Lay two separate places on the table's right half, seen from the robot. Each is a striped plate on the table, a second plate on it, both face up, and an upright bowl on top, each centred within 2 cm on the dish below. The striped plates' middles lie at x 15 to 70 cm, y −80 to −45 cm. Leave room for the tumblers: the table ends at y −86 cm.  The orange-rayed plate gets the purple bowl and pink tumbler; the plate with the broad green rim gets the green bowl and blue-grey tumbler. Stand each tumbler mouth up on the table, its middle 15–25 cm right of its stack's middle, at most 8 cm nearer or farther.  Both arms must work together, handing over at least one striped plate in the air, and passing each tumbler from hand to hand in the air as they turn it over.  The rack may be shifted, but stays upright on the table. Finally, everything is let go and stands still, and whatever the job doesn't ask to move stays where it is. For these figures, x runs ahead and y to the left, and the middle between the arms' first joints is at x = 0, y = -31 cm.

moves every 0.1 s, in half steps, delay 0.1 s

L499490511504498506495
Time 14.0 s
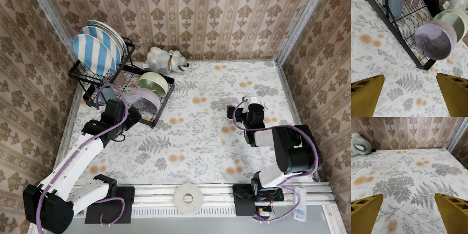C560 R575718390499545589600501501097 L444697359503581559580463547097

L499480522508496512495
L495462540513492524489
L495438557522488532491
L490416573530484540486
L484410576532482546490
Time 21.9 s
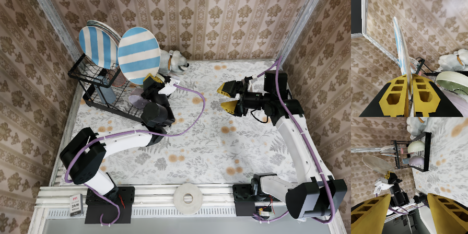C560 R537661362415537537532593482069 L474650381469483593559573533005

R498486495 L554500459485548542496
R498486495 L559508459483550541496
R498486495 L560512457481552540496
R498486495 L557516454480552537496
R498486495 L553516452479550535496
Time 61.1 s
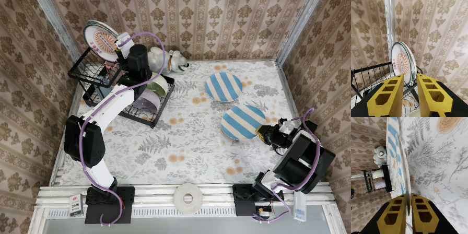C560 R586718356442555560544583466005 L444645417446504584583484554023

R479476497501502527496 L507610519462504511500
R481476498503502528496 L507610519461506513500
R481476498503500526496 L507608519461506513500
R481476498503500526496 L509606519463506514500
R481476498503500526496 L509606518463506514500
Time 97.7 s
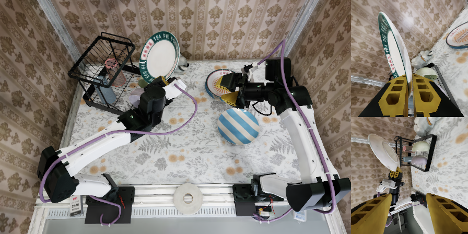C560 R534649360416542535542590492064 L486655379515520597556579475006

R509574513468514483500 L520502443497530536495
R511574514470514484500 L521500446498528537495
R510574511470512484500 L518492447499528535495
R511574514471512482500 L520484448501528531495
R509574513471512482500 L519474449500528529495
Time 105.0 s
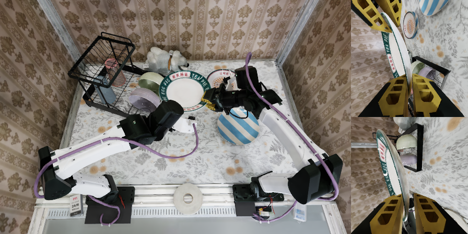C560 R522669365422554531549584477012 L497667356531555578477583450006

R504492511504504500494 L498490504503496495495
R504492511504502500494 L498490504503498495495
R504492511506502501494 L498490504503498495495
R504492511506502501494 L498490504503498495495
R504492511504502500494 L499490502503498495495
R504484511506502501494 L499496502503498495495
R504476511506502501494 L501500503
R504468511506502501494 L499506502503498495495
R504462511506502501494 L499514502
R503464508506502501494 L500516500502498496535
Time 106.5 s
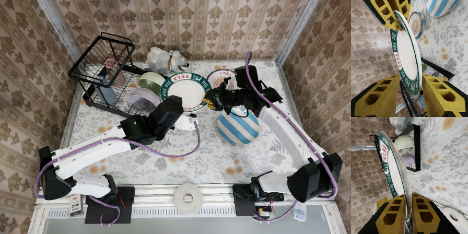C560 R523670365424557530550582471007 L499665358532550581483587453040

R495456511517498506494 L481522474494502508500
R495456511517498506494 L476510456492502507500
R495456511517498506494 L453500445491494500500
R495456511520496505494 L431494439487488494500
R513468510520498505494 L413504459484478486500
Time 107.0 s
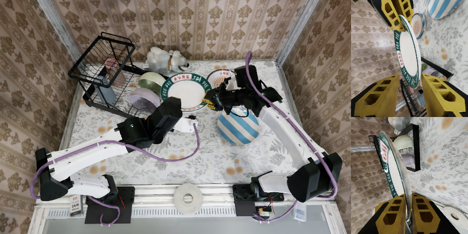C560 R524671365424558530550581468007 L496659353534545583490589455040

R528480506522500506494 L404528479480470486500
R545488503523502508494 L412564490473472496500
R559488501526506510494 L421590494470476504500
R562470500533504513494 L428604493467480509500
R555460499538502513494 L433604488466482511500
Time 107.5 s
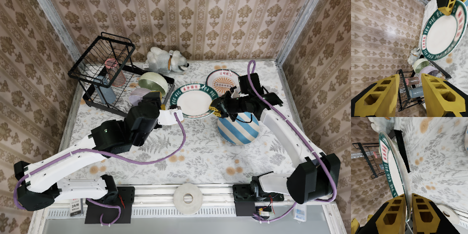C560 R533683363431566530552574458007 L484649353530536588521588457040

R550460501540498514494 L437600488467484509500
R548468500537498515494 L438600487467484509500
R531458505537494515494 L449602485466490515500
R531458505538494513494 L452602484466490515500
R534460507540492514494 L451602486465490513500
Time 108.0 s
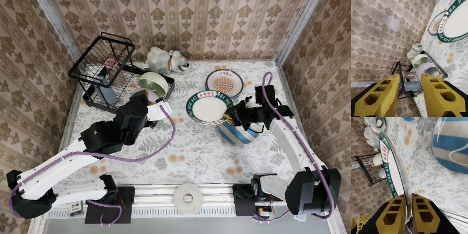C560 R547692360436568536550573453007 L475648355523535591539582458040

R544470505538494513494 L445602485464488510500
R532464508536494512494 L455602483465494513500
R530468507537492511494 L458602481464496512500
R533472504537492511494 L460606481463496509500
R547480504535496510494 L457608484462492506500
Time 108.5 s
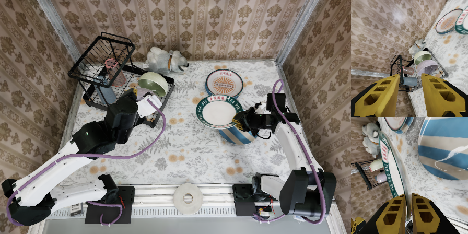C560 R558700358438568540548573450007 L466647356516534593554576463040

R534472507535494510494 L467608480460496510500
R532476508533492509494 L469608481461498508500
R533484504531492510494 L466608482460498506500
R545496503529494509494 L459606483459494503500
R533492504526494510494 L472606480460498506500
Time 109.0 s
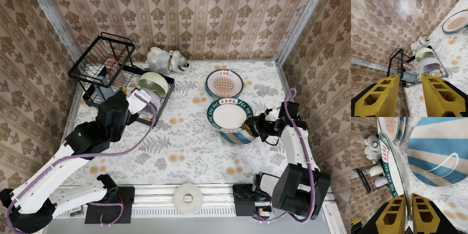C560 R570706356443567546546574450007 L458648358509535593566568468040

R532496506524494509494 L471610482457498502500
R535496505526494510494 L466612484456496499500
R539498507526498510494 L461614484457494498500
R537498506524498509494 L458616485456492490500
R528492511527496508494 L455620488454490485500
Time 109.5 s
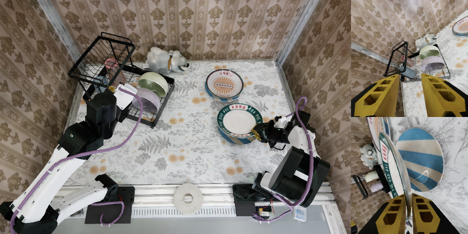C560 R581715353446569548545572447007 L448648360502535594578558477040

R514478518529494509494 L449622492452486480500
R501468521528494511494 L453622491451486473500
R493458523528492511494 L458624491451486468500
R493456525527494513494 L460624490450488466500
R493456525527496513494 L462626491451488464500
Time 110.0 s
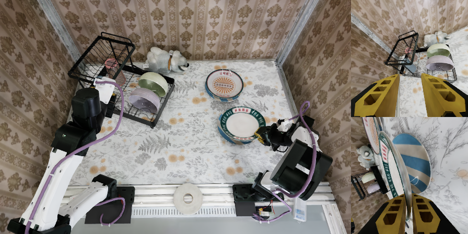C560 R585719352447570548546571447007 L432650364489539592591541493040

R493456525526496514494 L465630495450488461500
R493454525526496514494 L471628495451490459500
R493454525526498514494 L480626495451492458500
R493454525525498514494 L493620492452498460500
R493454525525498514494 L501612487455500464500
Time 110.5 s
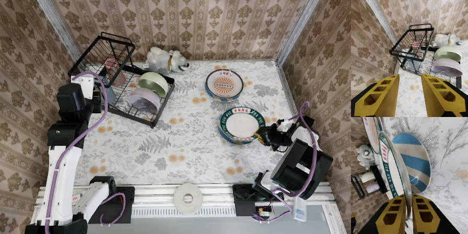C560 R585719352446570548547572448007 L418654366481545587597521510040

R493454525526498514494 L507604485458504467500
R493454525526498514494 L508596482461504471500
R493454525525498514494 L511590481462504473500
R493454525525498514494 L516588481463506474500
R493454525525498514494 L516586481463506474500
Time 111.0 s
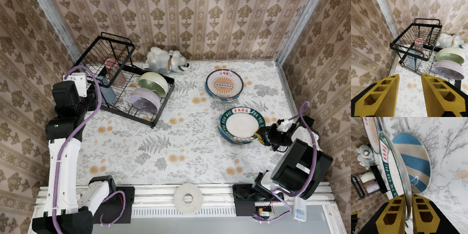C560 R585719352446570548547572448007 L413657369480550584598510517040

R493454525525498514494 L512588479463506474500
R493454525525498514494 L511588481462506473500
R493456523525498514494 L518586480463508476500
R493458523524498511494 L526584477464510479500
R493464519520496509494 L532584475465512481500
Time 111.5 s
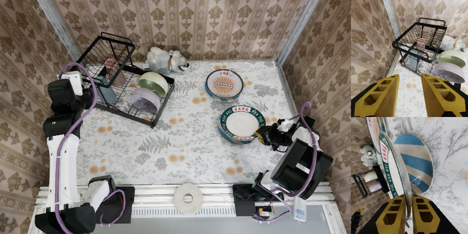C560 R585718352445566550544575450007 L410658370479551583598505521040

R494466517516496508494 L532584475464514483500
R492468516516496508494 L530584474464514483500
R495468515515498507494 L530586474464514483500
R495468515515498507494 L530584474464514483500
R495470515515498507494 L530584474464512483500
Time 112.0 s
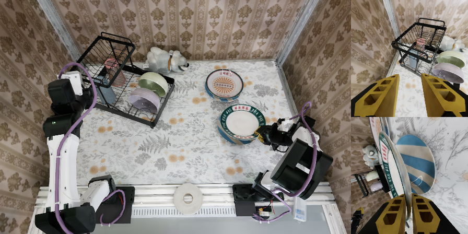C560 R584717353444566551544575451007 L410658370480551583598505521040

R495470515515498507494 L530584474464512483500
R495470515515498507494 L530584474464512483500
R495470515515498507494 L528586473463512485500
R495470515515498507494 L530584474463512485500
R495470515515498507494 L530584474463514485500
R497476512512498503494 L528584473463512485500
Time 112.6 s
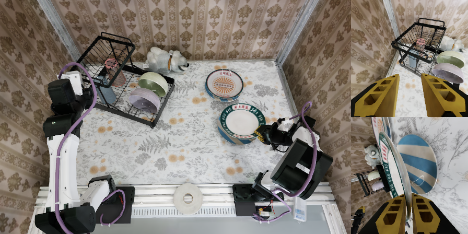C560 R584716353443564552543577453007 L410658370480551583598504521040

R498482508508498502494 L528586473463512485500
R498488504 L530586474463514485500
R498490504 L528586473463512485500
R498490504 L528586473463512485500
R498490504 L530586474463512485500
R498490504 L528586473463512485500
R499492502 L528586473463512485500
R497492501 L526586472463512485500
R497492501 L528586473463512485500
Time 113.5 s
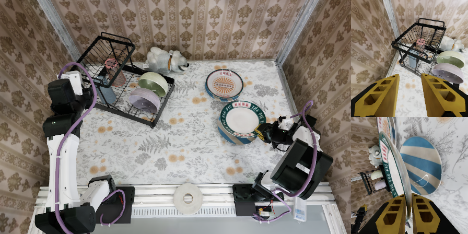C560 R584714355442562554543579455007 L410658370480551584598504521040

R497494501 L528586473463512485500
R497494501 L530586474463514485500
R499494502 L528586473463512485500
R499494502 L530586474463512485500
R497494501 L530586474463514485500
R497494501 L528586473463512485500
R497494501 L528586473463512485500
R497494501 L528586473463512485500
R497494501 L528586473463512485500
R497496501 L528586473463512485500
R498496499 L528586473463512485500
L528586473463512485500
L528582473465512486500
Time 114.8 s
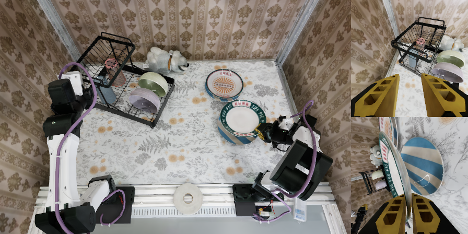C560 R584714355442561554543579456007 L411659370481553583598504520040

L523572473468510487500
L518558475474508490500
L514552475477506492500
L511548476479504493500
R500500500 L500500500500500500500
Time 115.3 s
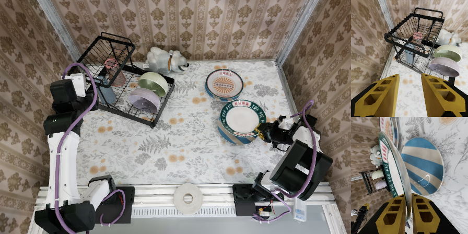C560 R584713355442561555543579457007 L413663369486558580599501516040

hold
hold
L501504498
L500508496
L500508496
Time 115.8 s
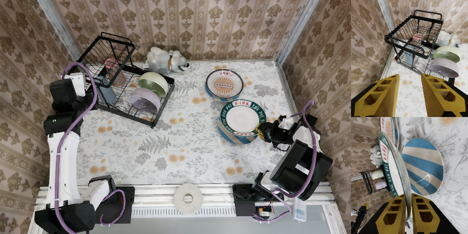C560 R584713355442561555543579457007 L413662370486557581599501516040

R496518505 L500508496
R490534511496502500494 L500508496
R486556516491504500494 L500508496
R482576516487506500494 L500508496
R487584505484506501494 L502508496
R499582502484508497494 L500508496
R509572500488508492494 L500508496
